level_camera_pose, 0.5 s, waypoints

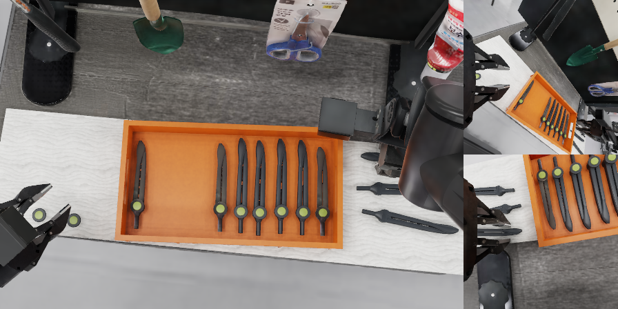R 238 929 193, 1 100 0, 21 0 98, 26. L -244 827 106, 40 68 61, 65 26 -71, 30. Camera 950, 0 98 21, 100 0 0
R560732298501600500521500598026 L439707277540568561565526429030

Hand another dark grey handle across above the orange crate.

R559733298500600500521500598003 L439707277540568561565526429031
